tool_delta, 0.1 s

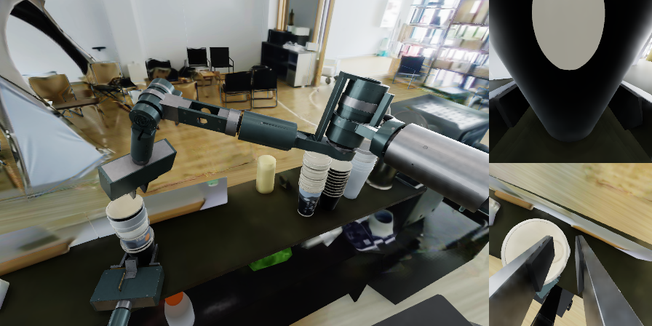R -273 406 451, -39 86 33, 65 0 76, 22. L -300 621 419, -9 7 99, 100 0 9, 70. Base. Head -20 35. Camera 654, 0 58 82, 100 -1 0

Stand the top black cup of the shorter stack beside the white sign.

R487498515500499500500 L500500500500500500497 B500500500 E500500
